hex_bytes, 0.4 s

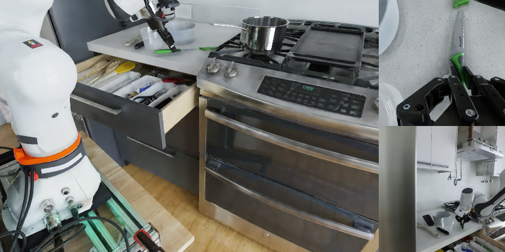R -77 346 1043, 41 89 18, 40 0 -92, 17. Camera 369, -1 59 81, 100 2 0

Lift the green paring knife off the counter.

83780381D8057EB824FFD
